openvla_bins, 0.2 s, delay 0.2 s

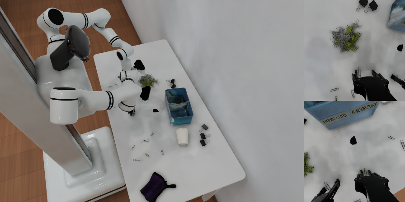R -117 71 1270, 0 58 81, -13 81 -58, 26. L -137 -52 1349, 2 62 78, 38 72 -58, 62. Camera 1088, 0 -58 -82

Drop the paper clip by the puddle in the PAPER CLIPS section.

128 128 128 128 128 128 111 128 128 128 128 128 128 255
